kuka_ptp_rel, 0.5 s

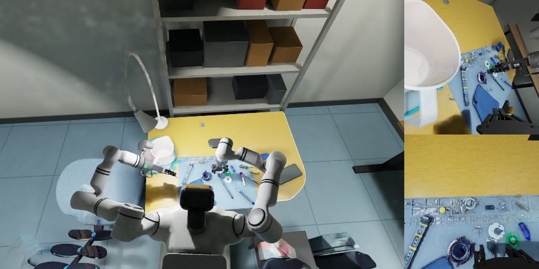R joints 69 86 -126 -91 -106 -95 245, 333 -116 46, 9 -2 -100, 9 -100 2, 46. L joints -20 -77 86 97 72 90 -187, 270 123 140, 0 -76 -65, -36 -60 71, 4. Camera -152 -3 1195, 53 -1 -85, 3 -100 3

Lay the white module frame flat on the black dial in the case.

R: PTP_REL {A1 -1.50, A2 -0.87, A3 2.23, A4 4.71, A5 2.21, A6 -0.90, A7 -10.88}
R: GRIP(46.9)
L: GRIP(3.0)
